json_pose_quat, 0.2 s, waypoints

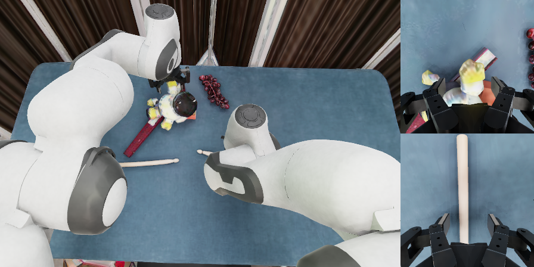R 492 -110 30, 0 -1 -100, -98 18 0, 56. L 721 120 83, -3 1 -100, 24 -97 -2, 68. Camera 228 -9 879, 38 2 -92, 7 -100 1
{"right": {"position": [0.492, -0.110, 0.030], "rotation": [0.004, 0.640, -0.768, 0.000], "gripper": 0.056}, "left": {"position": [0.721, 0.120, 0.083], "rotation": [0.006, -0.993, -0.121, 0.013], "gripper": 0.068}}

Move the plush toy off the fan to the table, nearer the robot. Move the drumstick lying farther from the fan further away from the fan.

{"right": {"position": [0.500, -0.109, 0.022], "rotation": [0.003, 0.643, -0.766, 0.001], "gripper": 0.016}, "left": {"position": [0.729, 0.120, 0.080], "rotation": [0.001, -0.994, -0.112, 0.001], "gripper": 0.028}}
